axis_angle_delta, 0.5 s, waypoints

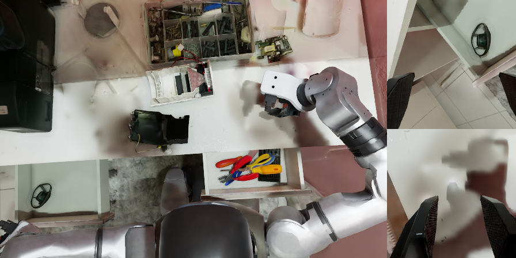R 265 -167 76, 4 38 -92, 93 -35 -10, 39. L 20 487 47, 51 37 -78, -61 -49 -63, 81. Camera 151 -6 703, 11 5 -99, -6 -100 -5

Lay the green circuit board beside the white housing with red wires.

right position: 10.6 -1.5 0.7; rotation: -0.03 -0.20 -0.98 37.0; gripper: 4.0
left rotation: 0.72 -0.32 0.61 0.1; gripper: 8.2
